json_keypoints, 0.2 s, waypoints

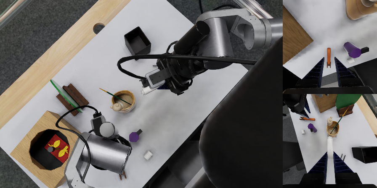R 254 -100 134, 17 47 -86, 94 -34 0, 20. L 214 147 53, 0 -1 -100, -46 -89 1, 37. Camera 176 60 995, 11 -12 -99, -74 -68 0
{"right": {"points": [233.7, -157.0, 238.0, 235.7, -93.4, 134.4, 273.0, -106.9, 134.3]}, "left": {"points": [214.5, 148.3, 172.8, 201.0, 122.0, 53.1, 227.3, 172.8, 52.6]}}

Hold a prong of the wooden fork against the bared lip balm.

{"right": {"points": [233.6, -156.9, 238.0, 245.0, -96.7, 134.3, 263.8, -103.6, 134.3]}, "left": {"points": [214.7, 148.3, 170.1, 201.0, 123.1, 50.0, 229.8, 174.0, 50.2]}}
